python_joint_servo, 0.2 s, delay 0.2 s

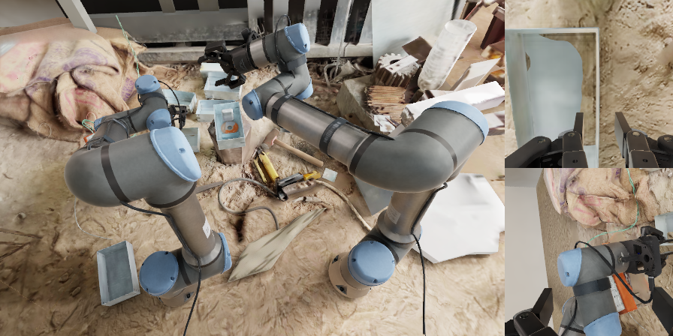R joints -53 -103 -90 -19 127 -291, 546 151 458, 17 88 -44, -9 -43 -90, 88. L joints -71 -103 -108 -57 89 108, 555 353 119, 4 -1 -100, -100 -1 -4, 30. Camera -146 21 1004, 52 0 -85, -4 -100 -3
right.servo_j([-0.920, -1.803, -1.577, -0.329, 2.213, -5.082])
right.gripper.move(0.088)
left.servo_j([-1.240, -1.796, -1.883, -0.999, 1.548, 1.883])
left.gripper.move(0.030)

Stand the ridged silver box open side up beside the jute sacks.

left.servo_j([-1.240, -1.760, -1.839, -1.076, 1.548, 1.883])
